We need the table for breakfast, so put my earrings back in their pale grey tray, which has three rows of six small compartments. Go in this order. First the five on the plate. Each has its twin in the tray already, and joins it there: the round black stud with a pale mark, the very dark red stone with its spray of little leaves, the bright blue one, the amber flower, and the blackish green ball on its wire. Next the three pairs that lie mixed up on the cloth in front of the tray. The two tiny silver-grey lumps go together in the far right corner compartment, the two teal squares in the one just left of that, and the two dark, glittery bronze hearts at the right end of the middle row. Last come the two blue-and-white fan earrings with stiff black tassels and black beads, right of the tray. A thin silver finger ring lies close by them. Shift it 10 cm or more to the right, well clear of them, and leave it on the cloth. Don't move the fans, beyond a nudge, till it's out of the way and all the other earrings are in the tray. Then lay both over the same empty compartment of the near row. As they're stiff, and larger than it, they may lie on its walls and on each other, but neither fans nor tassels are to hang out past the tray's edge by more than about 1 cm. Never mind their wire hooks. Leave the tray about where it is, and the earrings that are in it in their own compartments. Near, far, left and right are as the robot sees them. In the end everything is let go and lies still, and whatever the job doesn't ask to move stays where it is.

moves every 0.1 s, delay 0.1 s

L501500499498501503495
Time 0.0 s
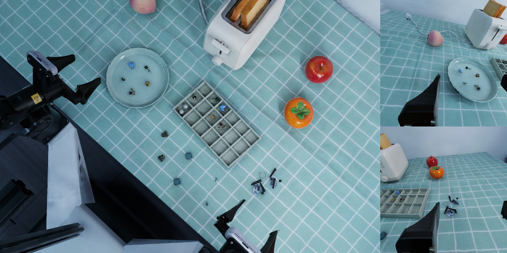C579 R539723238564536568571507430100 L430722335567541561572481433100

L501500498496502507495
L504500497492504514488
L506499497489506519490
L511501497485509524482
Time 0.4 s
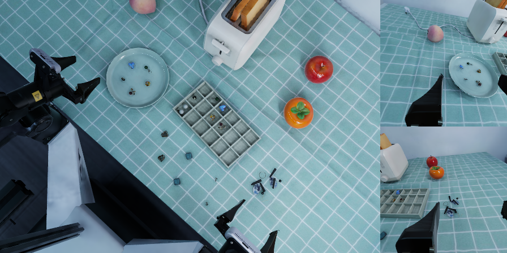C579 R539723238564536568571507430100 L430723334564551558572486432089

L514503497483510528486
L518507499481512530480
L520511501481512531486
L522517502482513531480
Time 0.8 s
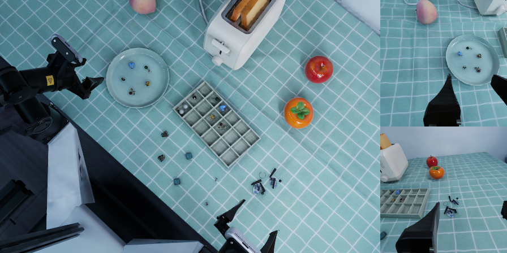C579 R539723238564536568571507430100 L434724334548579539567495426063

L524520501481513530486
L523524500482512528484
L521525499484512526490
L517524497486510521489
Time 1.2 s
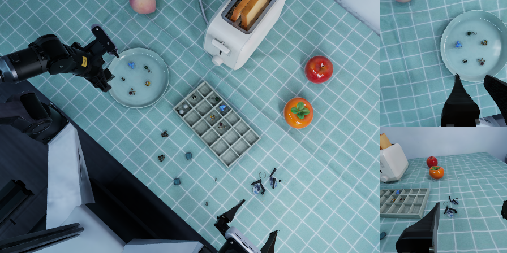C579 R539723238564536568571507430100 L442731335521596516557502418040

L514522497488509518492
L510517497491506513493
L508514496493505510500
L504509496495503506500
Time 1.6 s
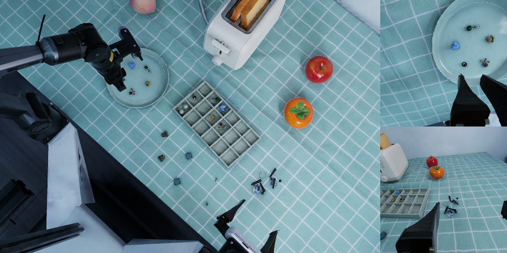C579 R539723238564536568571507430100 L446738335503600504549502413029

L503504496497502503500
L502502497498501502500
L502501497
L501501497
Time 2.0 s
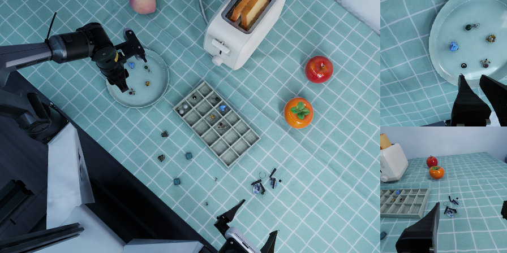C579 R539723238564536568571507430100 L447739335499600502547502412028

L501501497
L501501498
hold
hold
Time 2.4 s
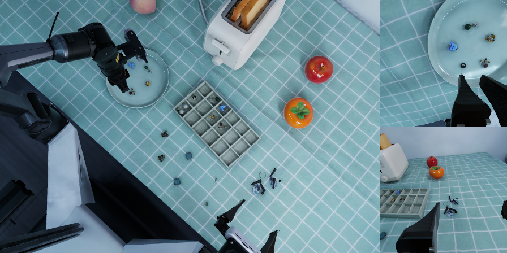C579 R539723238564536568571507430100 L447740335498600501547502412028

hold
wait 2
L501505503
L503510507
L503518507
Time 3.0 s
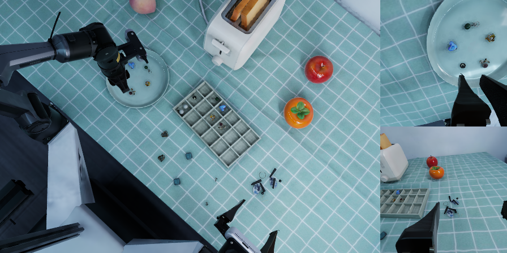C579 R539723238564536568571507430100 L447740334497600500547502412028

L504523507
L502525505
L500524503
L499518503
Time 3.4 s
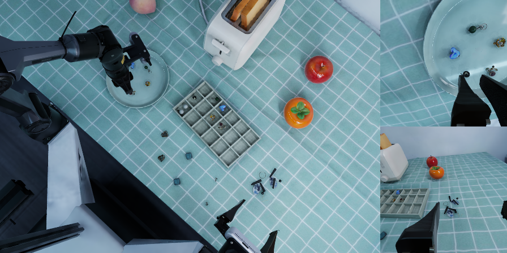C579 R539723238564536568571507430100 L448747335497600500546501411028

L500513503
L500508503
L499505502
L498503502
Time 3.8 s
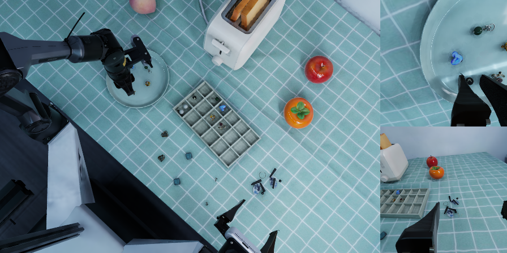C579 R539723238564536568571507430100 L449751336497600500546501411028

L498502501
L498502501
L498502501
L499502502
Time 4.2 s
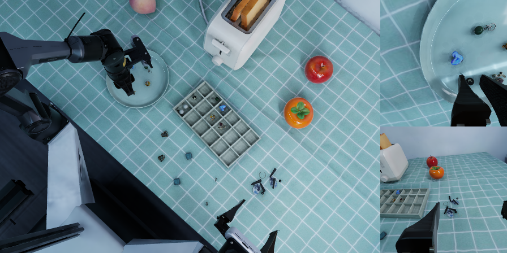C579 R539723238564536568571507430100 L448751336497600500546501411028

L499501502
hold
L499501501500500499471
L499501501500500499471
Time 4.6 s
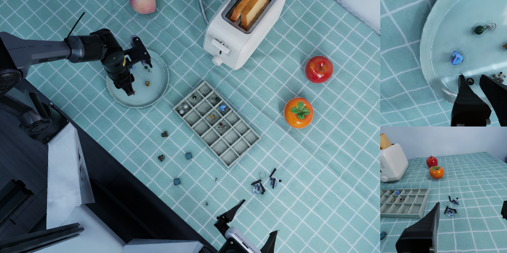C579 R539723238564536568571507430100 L448751336498600500547501412021

L499501500500500500486
L499501499500500500488
L499501499500500500488
L499501499500500500488
L499492499
L499482499
L513471494
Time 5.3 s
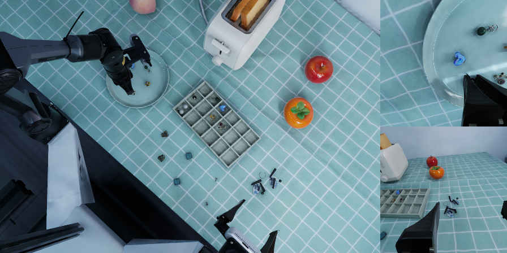C579 R539723238564536568571507430100 L448751336498600500547501412012

L528461490
L550464483500501500490
L564470477
L571482473500501501490
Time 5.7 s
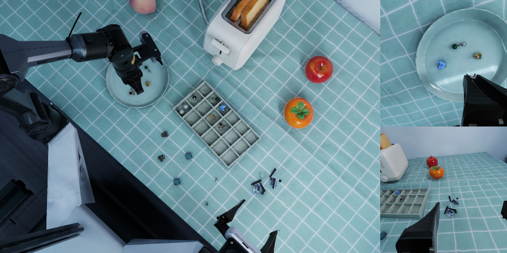C579 R539723238564536568571507430100 L460741333500600500546500411012

L572490471500501502490
L566496473
L561498476501501502490
L550501480
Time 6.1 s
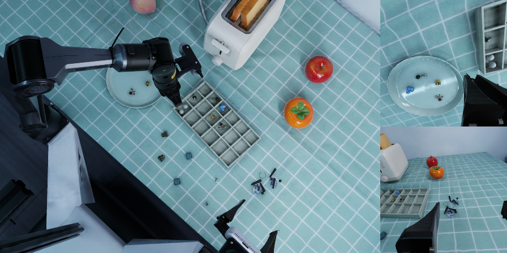C579 R539723238564536568571507430100 L484739323500600499544499410012

L542503484
L528505489501500502490
L519505492
L509505495
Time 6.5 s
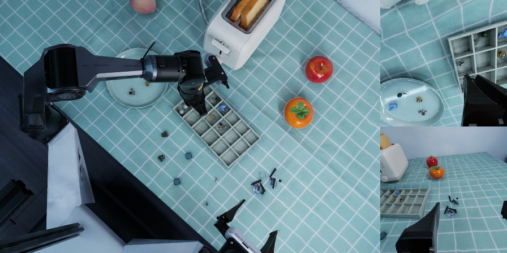C579 R539723238564536568571507430100 L498742318499600500543500410012

L504505497
L501501499
hold
L501497499
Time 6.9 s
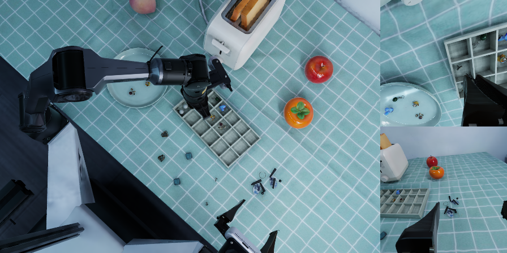C579 R539723238564536568571507430100 L499744317498600499543501410012

L500497499
L500497499
L501497499
L501497500
L501498500
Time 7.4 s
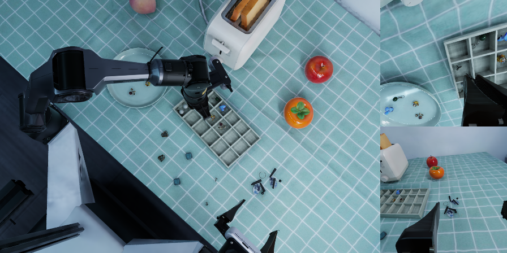C579 R539723238564536568571507430100 L499744317498600500543501410012

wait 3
L501505502
L502510504
L502509504
L502506504
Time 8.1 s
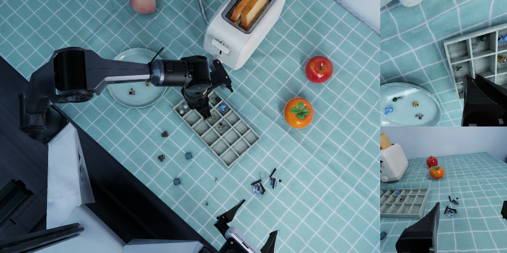C579 R539723238564536568571507430100 L499745317497600500543502410012

L502503503
L502502503
L502502503
L502502503
L502502502500501499514
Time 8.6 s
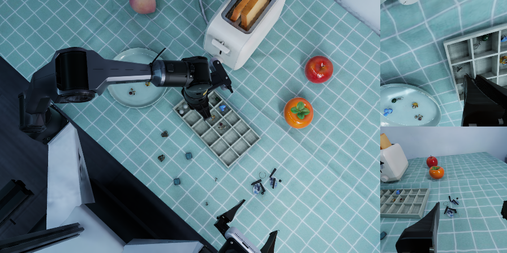C579 R539723238564536568571507430100 L500745317497600500543502410012

L501502501500501500506
hold
hold
hold
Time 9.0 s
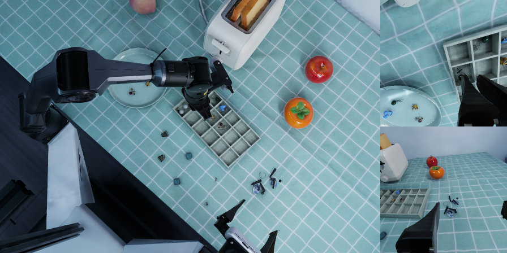C579 R539723238564536568571507430100 L500746318497600500543502410018

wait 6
L497491501500499500500
L495483501500498500500
L474481503500489500505
L454480505500480499505
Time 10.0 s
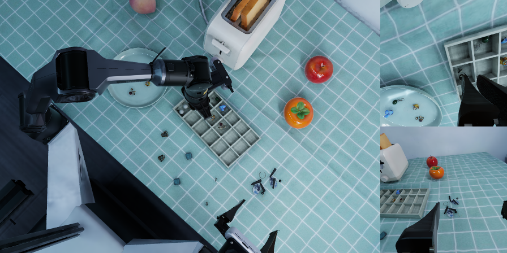C579 R539723238564536568571507430100 L499745318497600500544502410019

L433486507500470499511
L425493509500464499509
L426499508500464499507
L431502507500466498500
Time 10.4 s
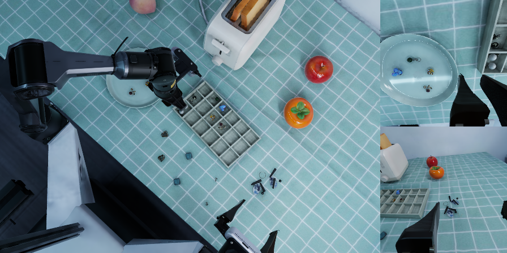C579 R539723238564536568571507430100 L477740321496600500569503428031

L444506506500472498500
L453509505501476498500
L468511503501484498500
L479511502500489498500
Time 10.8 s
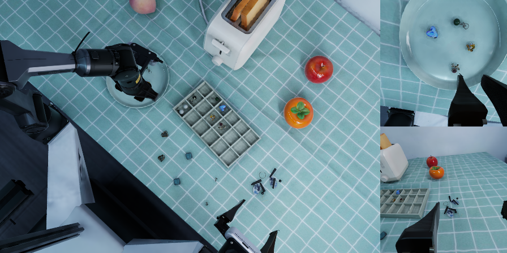C579 R539723238564536568571507430100 L457743323496600499587503451033

L490506501500494499500
L496502500500497499500
L498500499
L498500499
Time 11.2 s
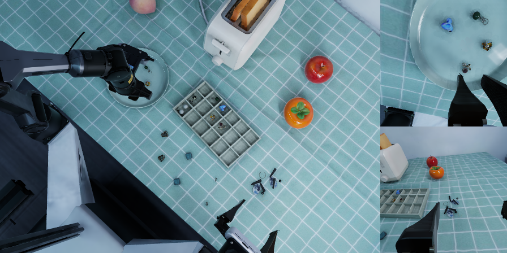C579 R539723238564536568571507430100 L454745324497600499590502456033

L498499499
L498499498
L498499499
hold
